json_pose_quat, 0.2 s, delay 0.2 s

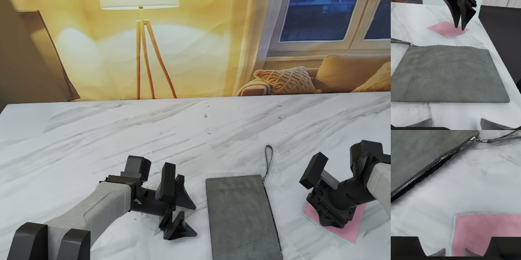R 436 -334 37, 26 31 -91, 80 -59 3, 29. L 446 9 24, -1 -92 -39, -100 -2 7, 74. Camera 102 -7 696, 71 0 -70, -2 -100 -2
{"right": {"position": [0.436, -0.334, 0.037], "rotation": [0.081, -0.873, -0.443, -0.189], "gripper": 0.029}, "left": {"position": [0.446, 0.009, 0.024], "rotation": [0.405, 0.608, -0.573, 0.372], "gripper": 0.074}}

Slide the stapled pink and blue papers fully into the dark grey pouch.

{"right": {"position": [0.441, -0.330, 0.013], "rotation": [0.088, -0.871, -0.445, -0.189], "gripper": 0.030}, "left": {"position": [0.448, -0.008, 0.018], "rotation": [0.388, 0.606, -0.570, 0.397]}}
